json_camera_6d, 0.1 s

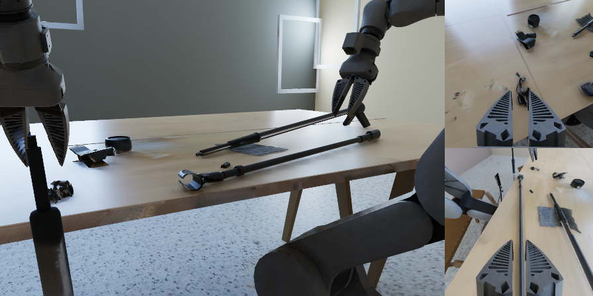R 332 -103 1114, -39 88 -27, -73 -12 68, 34. L -296 14 670, -8 79 61, 99 -2 16, 44. Camera 206, 0 -98 -18
{"right": {"position": [0.332, -0.103, 1.114], "rotation": [-0.562, -0.462, -0.686, -0.726, -0.120, 0.677], "gripper": 0.034}, "left": {"position": [-0.296, 0.014, 0.670], "rotation": [-0.137, -0.613, 0.778, 0.987, -0.018, 0.160], "gripper": 0.044}}

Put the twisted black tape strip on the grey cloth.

{"right": {"position": [0.332, -0.103, 1.114], "rotation": [-0.562, -0.462, -0.686, -0.726, -0.121, 0.677], "gripper": 0.036}, "left": {"position": [-0.304, 0.024, 0.685], "rotation": [-0.143, -0.613, 0.777, 0.986, -0.020, 0.166], "gripper": 0.055}}
